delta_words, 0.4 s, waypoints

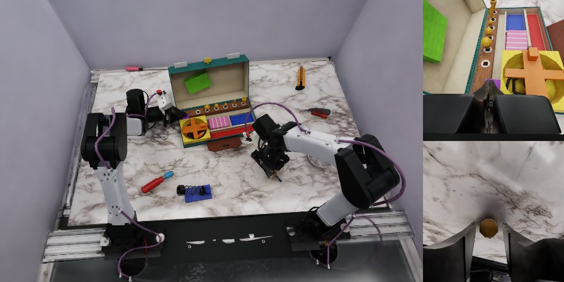R 211 868 351, -5 100 7, 76 0 65, 42. L -125 830 578, 94 15 30, 30 8 -95, 0. Camera 890, -1 88 48, 100 2 0

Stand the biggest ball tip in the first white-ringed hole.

R tipaway 0 close 5 L left 1 down 14 near 4 tipnear 4 ccw 1
